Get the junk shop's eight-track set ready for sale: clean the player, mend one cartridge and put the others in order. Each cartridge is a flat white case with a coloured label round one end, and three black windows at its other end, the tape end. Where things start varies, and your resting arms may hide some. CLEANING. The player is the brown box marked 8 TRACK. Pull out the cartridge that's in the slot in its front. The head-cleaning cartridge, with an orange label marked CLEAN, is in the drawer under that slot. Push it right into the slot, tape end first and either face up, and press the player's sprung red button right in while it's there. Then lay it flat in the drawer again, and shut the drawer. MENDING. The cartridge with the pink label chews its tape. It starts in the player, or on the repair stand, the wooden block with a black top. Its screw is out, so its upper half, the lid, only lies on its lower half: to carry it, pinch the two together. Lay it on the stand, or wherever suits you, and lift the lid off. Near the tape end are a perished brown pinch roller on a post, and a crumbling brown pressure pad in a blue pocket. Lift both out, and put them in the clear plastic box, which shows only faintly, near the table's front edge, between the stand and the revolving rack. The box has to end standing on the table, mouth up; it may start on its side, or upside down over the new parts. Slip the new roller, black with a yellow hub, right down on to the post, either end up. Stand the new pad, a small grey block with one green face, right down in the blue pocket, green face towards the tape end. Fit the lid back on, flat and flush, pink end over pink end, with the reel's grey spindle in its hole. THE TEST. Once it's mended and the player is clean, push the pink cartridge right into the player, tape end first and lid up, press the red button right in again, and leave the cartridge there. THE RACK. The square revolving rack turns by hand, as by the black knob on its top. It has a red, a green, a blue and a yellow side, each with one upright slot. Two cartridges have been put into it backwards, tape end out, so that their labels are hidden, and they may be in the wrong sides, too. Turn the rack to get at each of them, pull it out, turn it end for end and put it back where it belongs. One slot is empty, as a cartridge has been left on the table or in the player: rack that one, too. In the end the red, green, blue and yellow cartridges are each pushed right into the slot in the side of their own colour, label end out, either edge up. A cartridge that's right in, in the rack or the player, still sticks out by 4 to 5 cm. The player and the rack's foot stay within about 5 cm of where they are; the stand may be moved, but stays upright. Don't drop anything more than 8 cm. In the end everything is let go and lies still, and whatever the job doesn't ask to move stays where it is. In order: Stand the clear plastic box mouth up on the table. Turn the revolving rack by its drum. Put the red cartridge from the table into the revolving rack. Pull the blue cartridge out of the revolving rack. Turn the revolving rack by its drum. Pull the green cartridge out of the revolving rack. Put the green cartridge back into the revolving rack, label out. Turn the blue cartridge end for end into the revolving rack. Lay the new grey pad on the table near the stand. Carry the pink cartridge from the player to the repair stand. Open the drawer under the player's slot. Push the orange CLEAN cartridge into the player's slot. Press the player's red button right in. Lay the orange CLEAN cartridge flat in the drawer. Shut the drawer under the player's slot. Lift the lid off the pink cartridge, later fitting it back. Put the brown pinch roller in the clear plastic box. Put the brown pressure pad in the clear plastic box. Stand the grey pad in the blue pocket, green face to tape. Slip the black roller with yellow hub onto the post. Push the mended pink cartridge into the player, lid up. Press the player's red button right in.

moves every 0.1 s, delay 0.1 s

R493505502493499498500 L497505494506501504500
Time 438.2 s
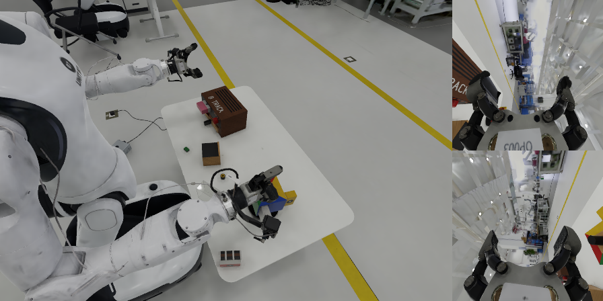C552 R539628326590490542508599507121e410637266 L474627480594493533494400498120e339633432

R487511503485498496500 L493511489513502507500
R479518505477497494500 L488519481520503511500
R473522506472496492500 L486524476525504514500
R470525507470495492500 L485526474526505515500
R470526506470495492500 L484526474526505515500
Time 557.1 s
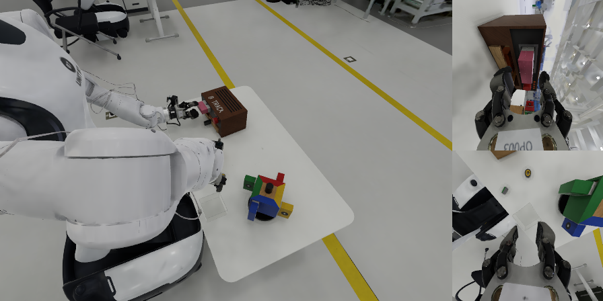C552 R489672347507595530598500479038e472552278 L464691473591511540510401504051e347632438

L508502502
L506502501
L507503501
L508502501
L507502501
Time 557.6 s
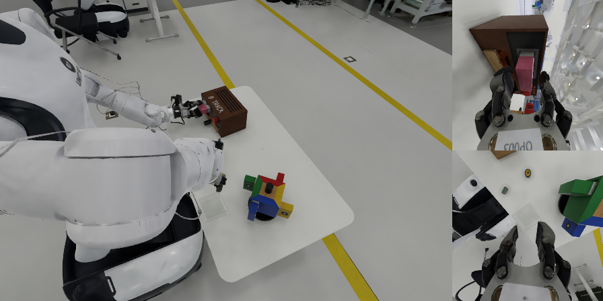C552 R489672347507595530598500479038e472552278 L468692475591510540510401504051e352633438

L507502501
L506501501
L503501499500501500461
L501502498499501500461
L500502498499501500474
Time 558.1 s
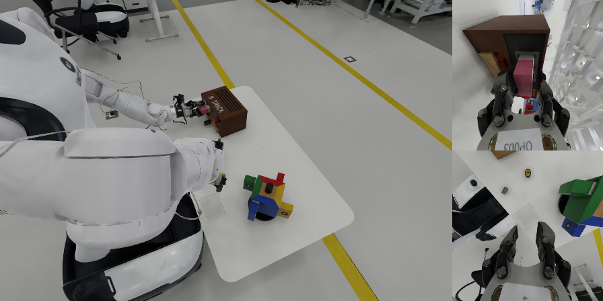C552 R489672347507595530598500479038e472552278 L471692476591510540510401504033e355633438

L500501498500500500485
L500501498500500500485
L500501498500501500485
L499501498
L498501498
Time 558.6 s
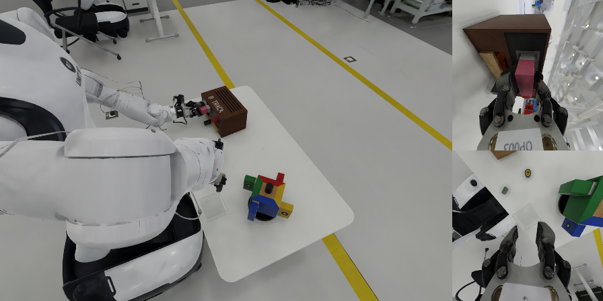C552 R489672347507595530598500479038e472552278 L471692476591510539509401504028e355633437

L498501498
L498501498
L499501498
L499501498
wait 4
L497501498
L495501496
L494500496
L494500496
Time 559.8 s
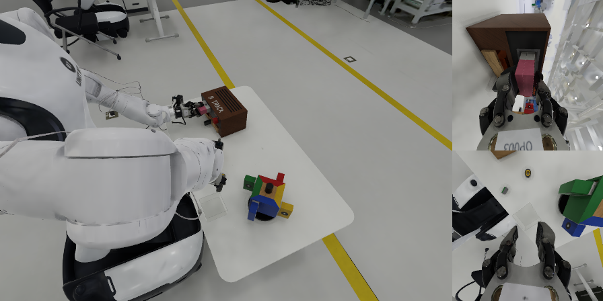C552 R489672347507595530598500479038e472552278 L469692475592510539509401504028e353633438

L494500496
L494500497
L494500497
L494500496
L495500497
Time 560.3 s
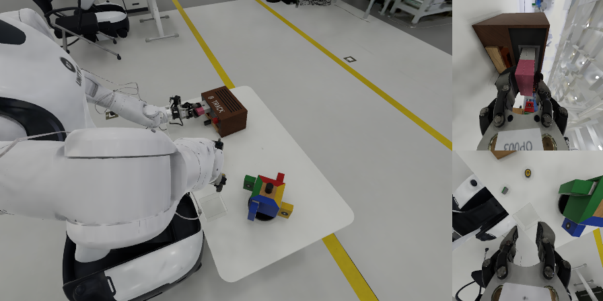C552 R489672347507595530598500479038e472552278 L466692473592510539509401504028e350633438

L494500497
L494500496
L494500497
L494500497
L494500497
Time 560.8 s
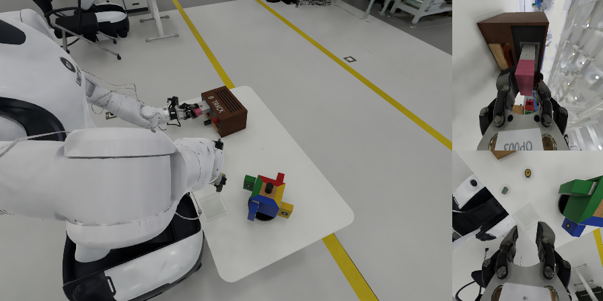C552 R489672347507595530598500479038e472552278 L463692471592510539509401504028e347633437

L494500497
L494500497
L494500497
L494500498
L494500498
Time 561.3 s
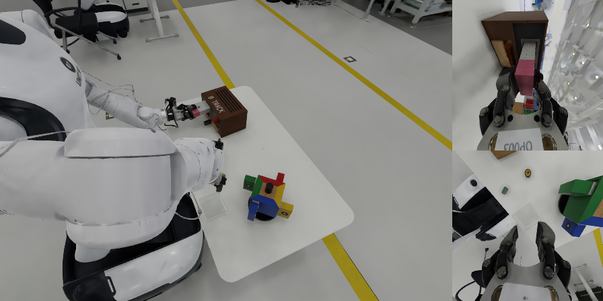C552 R489672347507595530598500479038e472552278 L460692470592510539509401504028e344632437

L494500497
L494500497
L494500498
L493500498
L494500498
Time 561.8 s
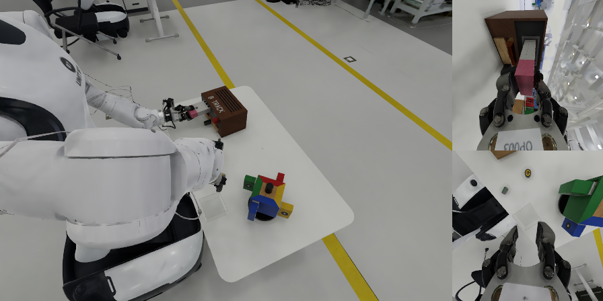C552 R489672347507595530598500479038e472552278 L457692467592510538509401504028e342632437

L494500498
L494498500
L494498501
L497498503
L499498504
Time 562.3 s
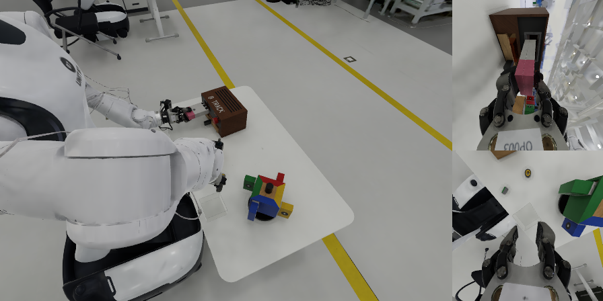C552 R489672347507595530598500479038e472552278 L454693465592511538510401505028e339631437

L500498504
L500498504
L500498504
L500498504
L500498504
L500498503
L500499502
hold
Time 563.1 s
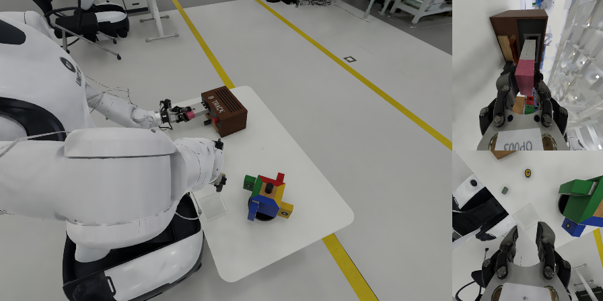C552 R489672347507595530598500479038e472552278 L454692466592511538510401504028e339631437

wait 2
L503493489500501500490
L506486477500503500490
L507483468500506500490
L506485466500506500490
L506485466500505500490
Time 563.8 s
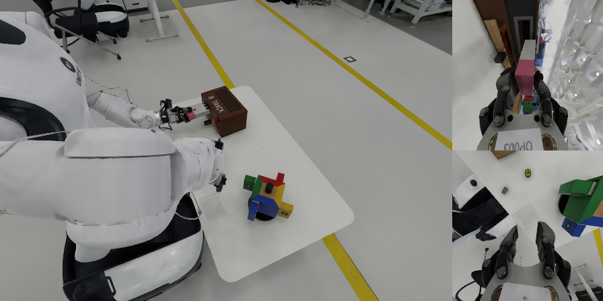C552 R489672347507595530598500479038e472552278 L457687458593510535510401503028e337630437

L503491477499504500490
L503491476499504500490
L505490470500504501490
L507488462500505500490
L504492474499504500490
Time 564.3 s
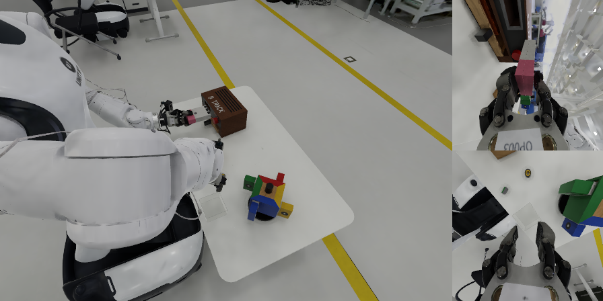C552 R489672347507595530598500479038e472552278 L460681444595510528510401502028e334630437

L504495473499504500490
L506495467500505500490
L507494461499506500490
L505495474499504500490
L506499474499504499490e502506489
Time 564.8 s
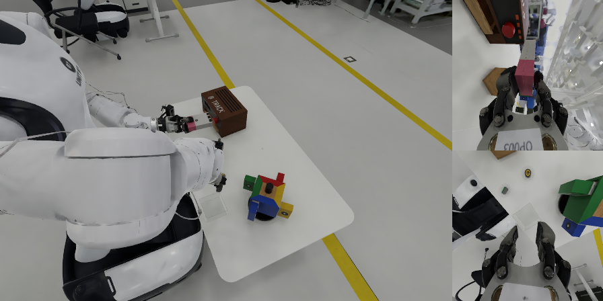C552 R489672347507595530598500479038e472552278 L462678430597511520511401502028e335631434

L508502467500505500490e505508486
L508504461499506500490
L505502474499504500490
L506508478500505500490
L508513478500506500490
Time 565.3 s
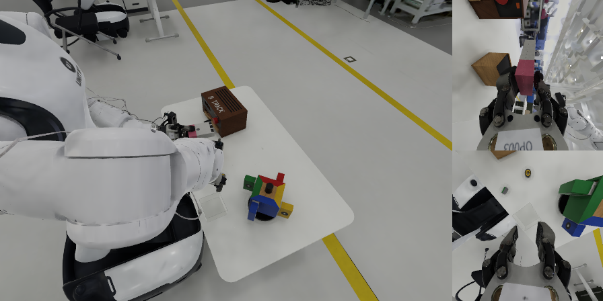C552 R489672347507595530598500479038e472552278 L465679416599511513510401502028e337634429

L508514477500506500490
L506511482500505499490
L505509486500504500490
L504509490
L504508493500503500490
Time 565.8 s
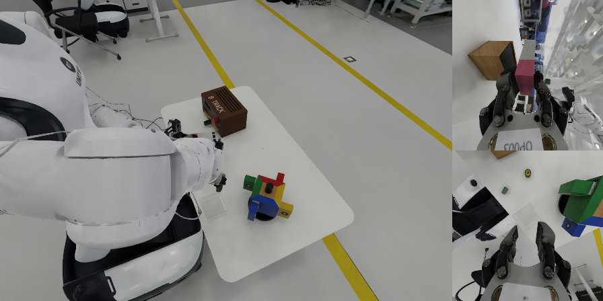C552 R489672347507595530598500479038e472552278 L468685408599510505510401501028e342636427

L503508494
L502507496
L502506495500502500490
L503506495500503500490
L503506496
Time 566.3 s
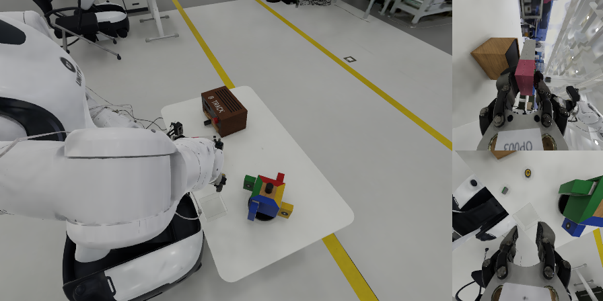C552 R489672347507595530598500479038e472552278 L469689407599511502511401500028e344637426

L502503496
L501501496
L501500497
L500500497
L500499497
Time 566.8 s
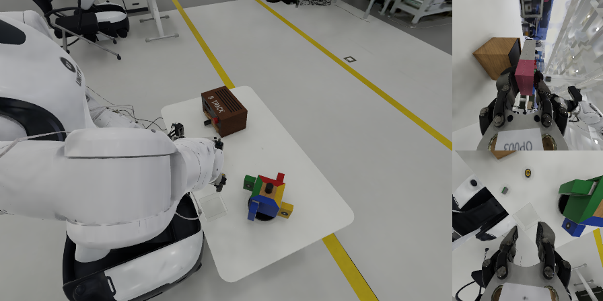C552 R489672347507595530598500479038e472552278 L469690407599511502511401500028e346637425

L500499497
L500500497
L500500498
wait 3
L500504500500501499490
L500507500
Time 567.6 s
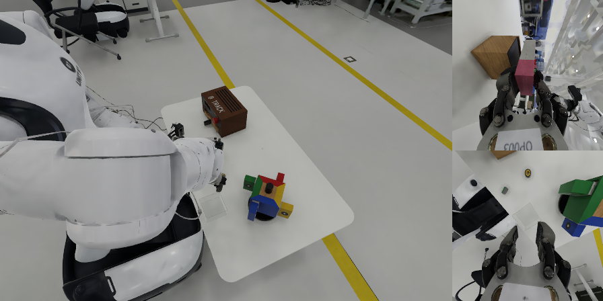C552 R489672347507595530598500479038e472552278 L470690406599510501510401500028e346637425

L501509501500501500490
L501505500
L501504501
L501506501500501499490
L501507501
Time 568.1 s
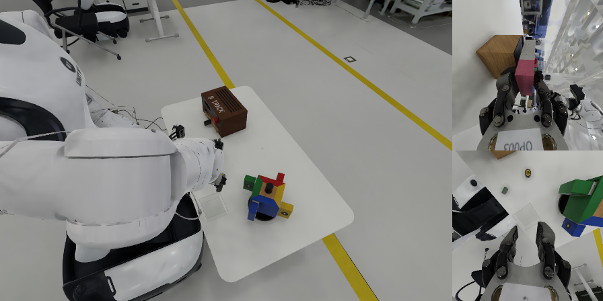C552 R489672347507595530598500479038e472552278 L470693406600509499509400500028e348638425

L501506501
L501502500500500500521
L500500500500500500521
L500500501500500500515
hold
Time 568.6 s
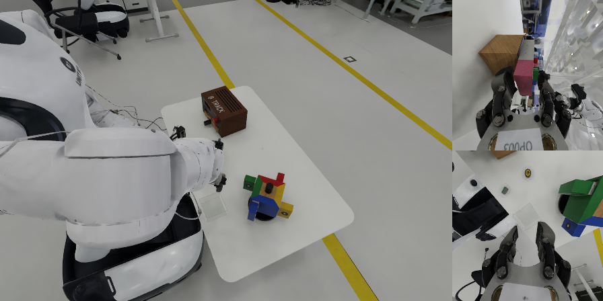C552 R489672347507595530598500479038e472552278 L470695406600509498509400500047e349638424

hold
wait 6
L488499500
L475498500
L467498508506499504500
L466497516512498506500
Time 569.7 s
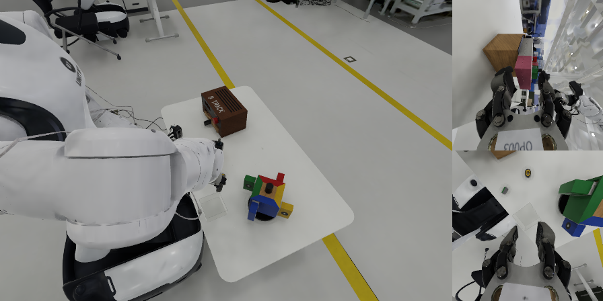C552 R489672347507595530598500479038e472552278 L464694407600510498510400498047e344636426

L475492529520497508500
L482492537525496512500
L489488543526497512500
L492489543526499513500
L497491546526500514500
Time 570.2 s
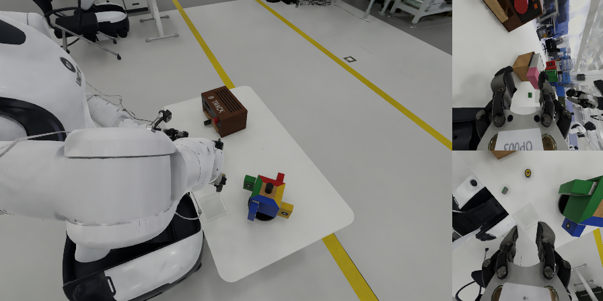C552 R489672347507595530598500479038e472552278 L454692424595528511530413460047e333628438

L500493546525501514500
L508496546525502515496
L513499545525503516500
L519503541523504516500
L523508538523505517500
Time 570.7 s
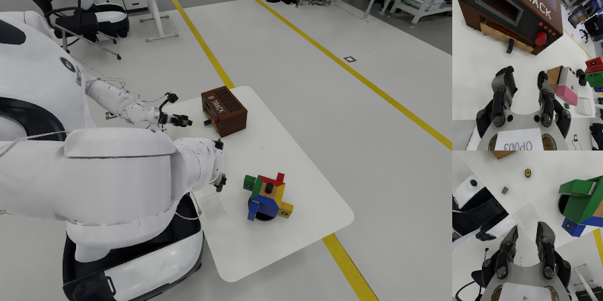C552 R489672347507595530598500479038e472552278 L456692447584548525549453427044e337622450

L527514533522506518500
L529517528520506518500
L526515517515505514500
L522511510511505510500
L512507504506503505500
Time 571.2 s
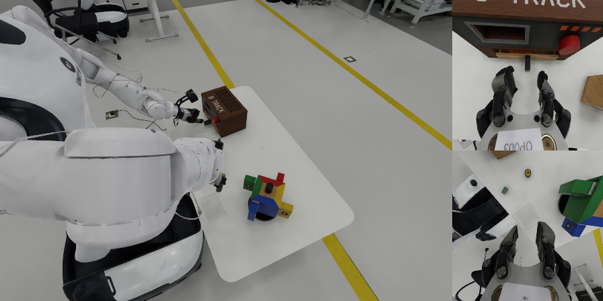C552 R489672347507595530598500479038e472552278 L467701461570561536548496413044e355622455

L505501501e503504496
hold
L499501498
L499501497
L500501497
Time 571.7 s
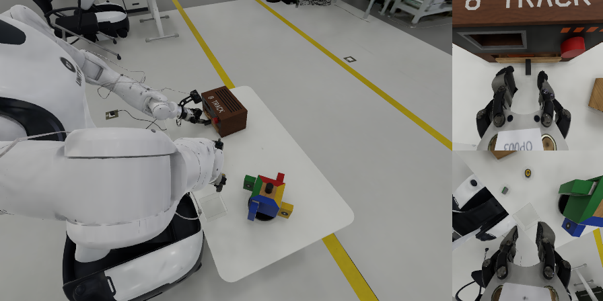C552 R489672347507595530598500479038e472552278 L469701462569562538547501412044e358623454

L500501498
hold
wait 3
L504507502
L508513504
L509512505
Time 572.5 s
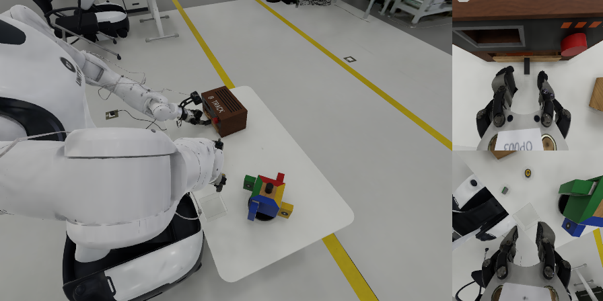C552 R489672347507595530598500479038e472552278 L470704462569562537547500412044e359623453

L507506504
L506505503
L506505503
L505506502
L505505502
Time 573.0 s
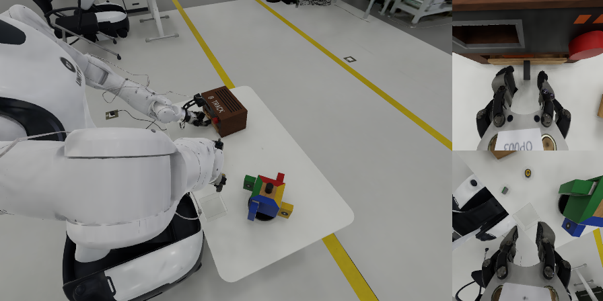C552 R489672347507595530598500479038e472552278 L472708463569562537547500412044e363625450

L506505502
L506504503
L504503502
L503501501500499499460
L502499500500500499460
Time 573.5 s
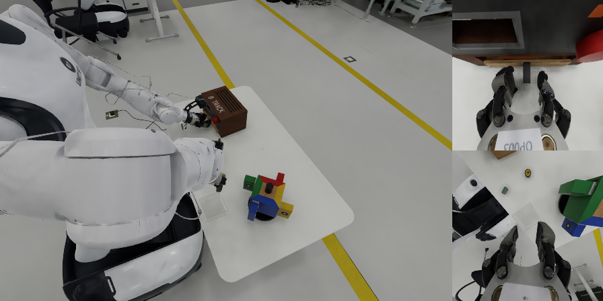C552 R489672347507595530598500479038e472552278 L474711464569562537547500412037e365626448

L501499500500500500470
L501499500500500500486
L501499500500500500486
L501499501500500500486
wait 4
L490499495
L480499489
L472500485
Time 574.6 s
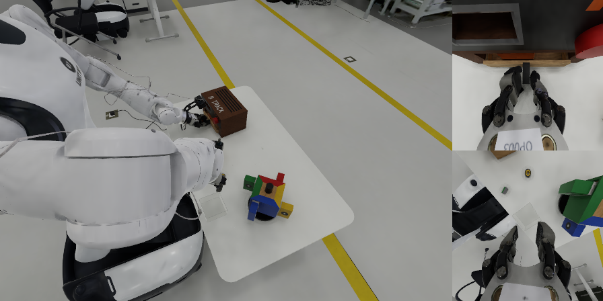C552 R489672347507595530598500479038e472552278 L470711462569562538548500412015e362626449

L469500483
L480500489
L480500489
L474500486
L480500489
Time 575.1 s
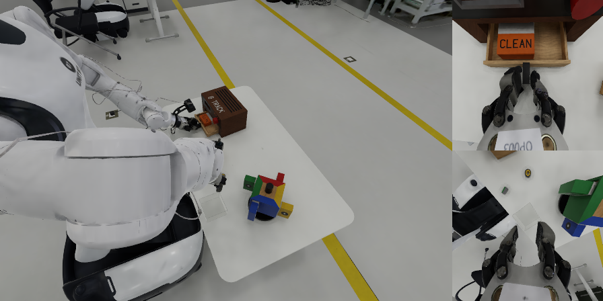C552 R489672347507595530598500479038e472552278 L459711456569562538548500412015e354626450

L483500490
L482500490
L482500490
L486500492
L492500495
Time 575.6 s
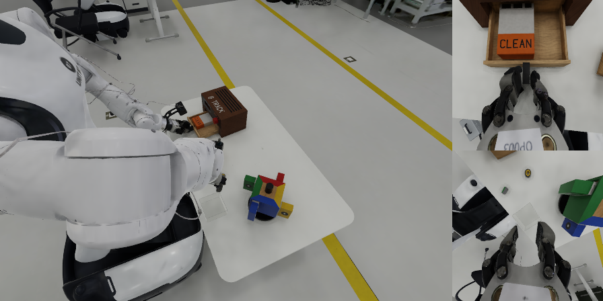C552 R489672347507595530598500479038e472552278 L450711451569562538548500412015e347625450

L493500496
L493500495
L492500495e490502495
L493500496e490502494
L493500496
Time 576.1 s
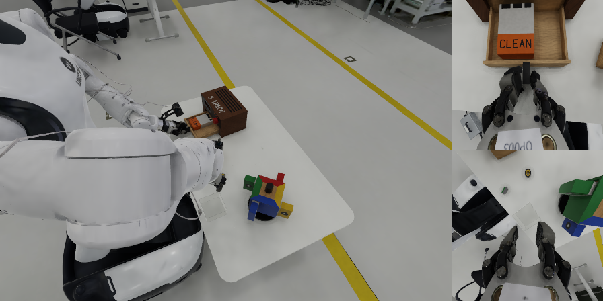C552 R489672347507595530598500479038e472552278 L447711449569562538547500412015e343624449

L493500496
L494500497
L497500498500500500521
L499500499500500500521
L499500499500500500517
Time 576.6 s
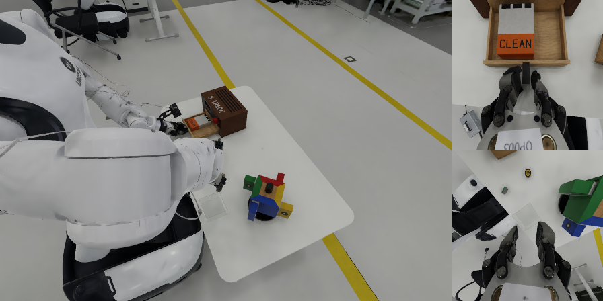C552 R489672347507595530598500479038e472552278 L445711448569562538548500412025e341624448

hold
hold
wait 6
L498487499
L496475498
L501475504495500508518
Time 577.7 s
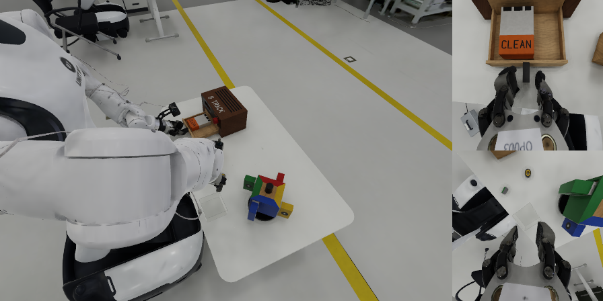C552 R489672347507595530598500479038e472552278 L444707448569562538548501412035e341623450

L506481509490500517518
L517476518488501521535
L520475520487501524526
L522482522487500524533e542487516
L522492521488500523521e548495505
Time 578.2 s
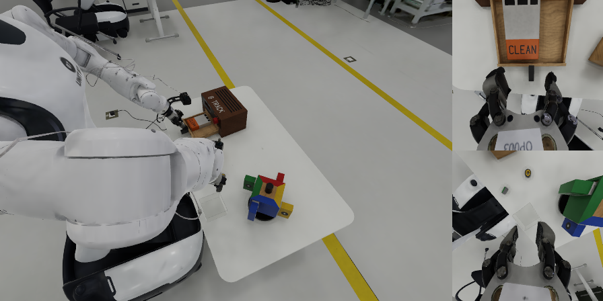C552 R489672347507595530598500479038e472552278 L447699454535592519547500412084e353613462

L517504515490499518512
L515510510493499513500
L506509503496500507500
L504502501
hold
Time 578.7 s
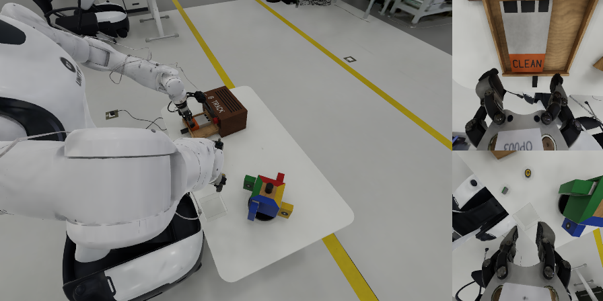C552 R489672347507595530598500479038e472552278 L451702458515598508548500412096e368613462

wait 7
L502507501
L504513501
L503514501
L502509501
L501508502
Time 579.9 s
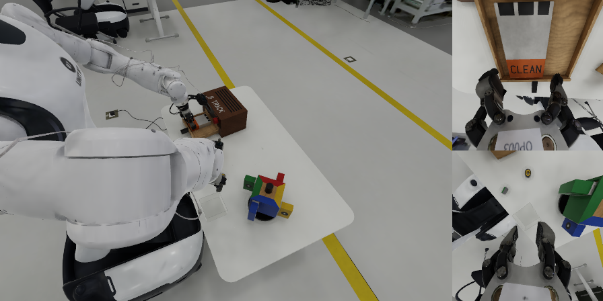C552 R489672347507595530598500479038e472552278 L452707458515599508548499412096e370615460

L501508501
L501508501
L501508501
L501508501
L501507501
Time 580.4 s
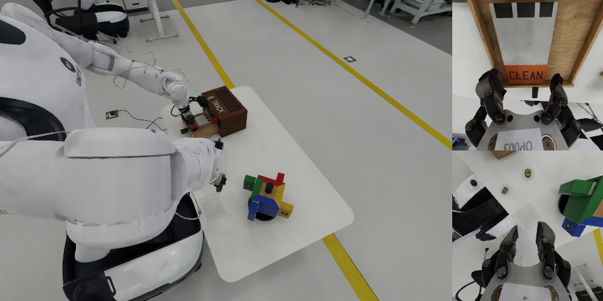C552 R489672347507595530598500479038e472552278 L454710459516598508548499412096e371616458

L499506500500500501467
L497504499500500501467
L496503497500500501478
L496503497499500501486
L496503497499500501486
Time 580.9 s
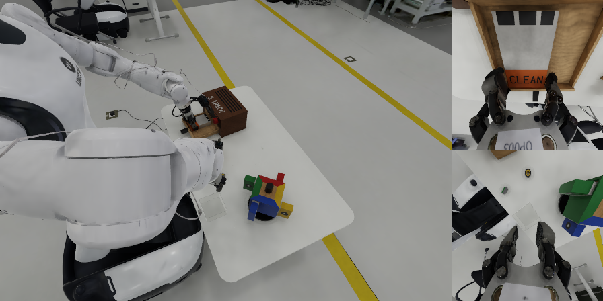C552 R489672347507595530598500479038e472552278 L455711460516598509548500412078e372616458

L496503497499500501486
L496503497
L496503497
L496503497
L496503497
L496503497
L496503497
L496503497
L496503497
L495493497
L494484496
L493477500
L494473505
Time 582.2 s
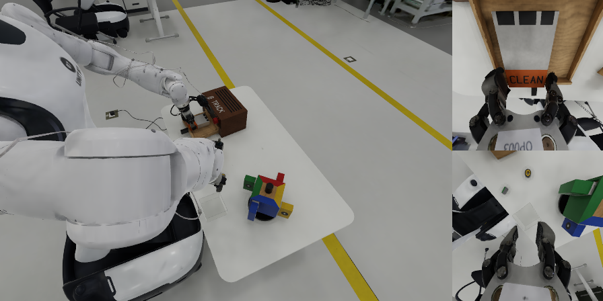C552 R489672347507595530598500479038e472552278 L453707458515599508548499412078e370615460

L487468509
L483463513502500498490
L491475513
L500490508
L505495506
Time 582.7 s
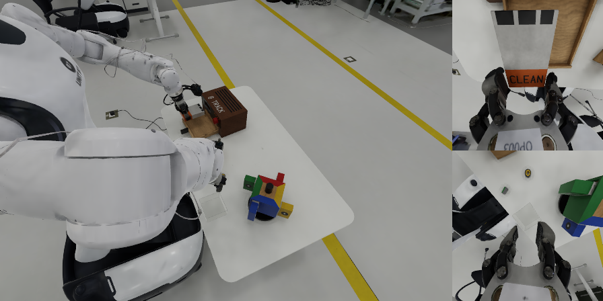C552 R489672347507595530598500479038e472552278 L447695462516598509548500412078e363608466

L507494507
L508494506
L508495506
L505496504
L503497503
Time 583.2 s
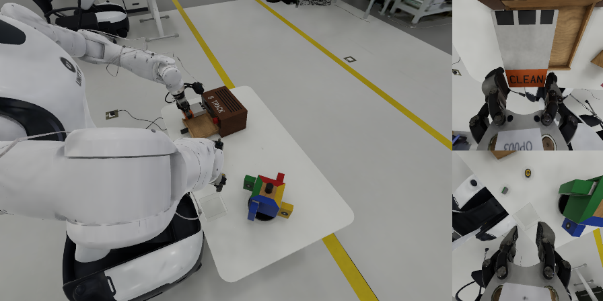C552 R489672347507595530598500479038e472552278 L449693463516598509548500412078e364608466

L503497502
L502497502
L503497502
L502497502
L502498502
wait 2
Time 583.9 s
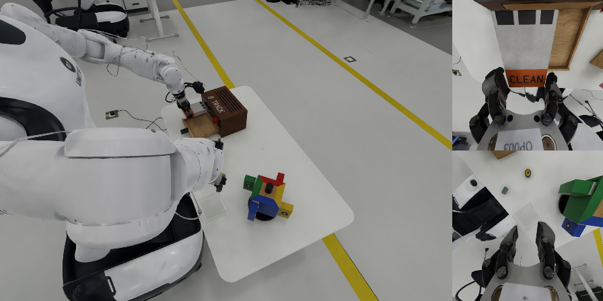C552 R489672347507595530598500479038e472552278 L450693464516598509548500412078e364608466

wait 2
L502500502
L505499503499500500490
L505499502
L506499502
L506500502
L504500501
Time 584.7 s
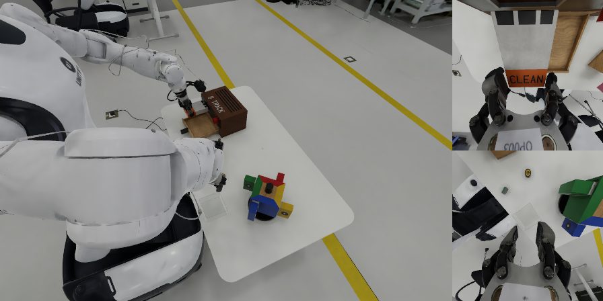C552 R489672347507595530598500479038e472552278 L452692466516598508548499412078e366608466

hold
hold
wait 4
L502501500
L504502501
L505501502
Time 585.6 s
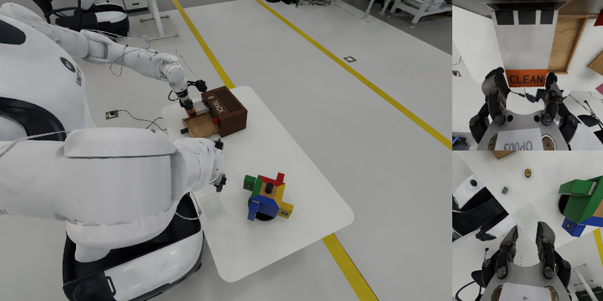C552 R489672347507595530598500479038e472552278 L453692466516598508548499412078e367608465

L505500502
L505500503
L505500503
L506499504499500500490
L507499504
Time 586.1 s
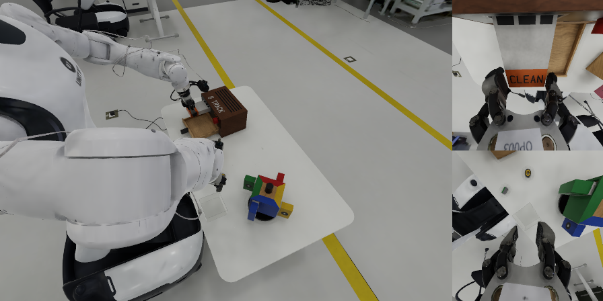C552 R489672347507595530598500479038e472552278 L456693467516598507547499412077e370608465

L505499503
L505499502
L506499503
L506499503
L506499504499500500490
